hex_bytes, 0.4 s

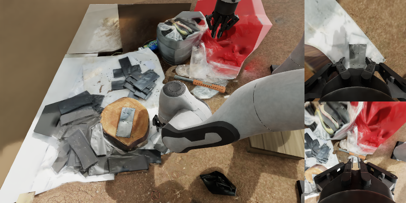R 271 523 687, 0 100 0, 100 0 1, 16. L 65 795 355, 0 100 0, 86 0 -51, 71. Camera 806, 0 83 55, 100 0 0

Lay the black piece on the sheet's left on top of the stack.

800800800800800800CF280380B7E880B7F98015F5
